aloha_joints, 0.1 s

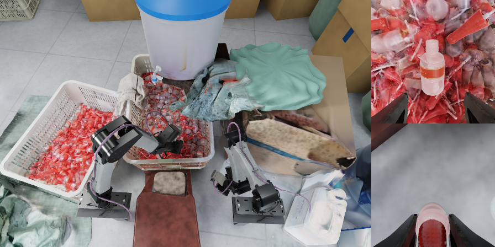R joints 22 182 34 80 -18 -34, 160 -204 87, 21 42 -88, 86 -50 -3, 28. L joints -45 117 48 12 -2 -27, 296 36 317, 40 -36 -84, -35 -91 23, 52. Camera -164 -1 1324, 50 0 -86, 3 -100 2
[-0.788, 2.043, 0.837, 0.203, -0.027, -0.476, 0.58, 0.380, 3.179, 0.591, 1.399, -0.316, -0.594, 0.32]

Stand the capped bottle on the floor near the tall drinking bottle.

[-0.787, 2.046, 0.839, 0.196, -0.027, -0.477, 0.58, 0.379, 3.216, 0.615, 1.426, -0.283, -0.578, 0.00]
